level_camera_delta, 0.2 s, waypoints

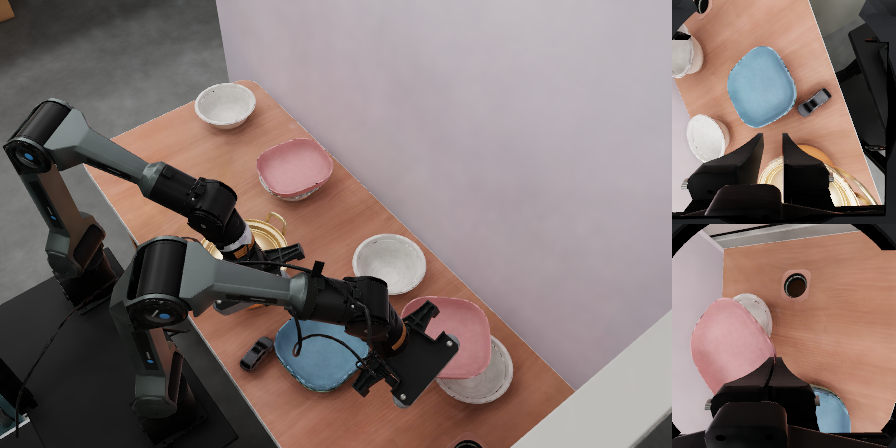R 108 955 460, 33 94 10, -68 31 -67, 3. L -110 969 593, 34 94 -7, -92 32 -24, 24. Camera 1086, 0 79 61, 100 0 0

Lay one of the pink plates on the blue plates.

R440510500500460499497 L490480540483461499501
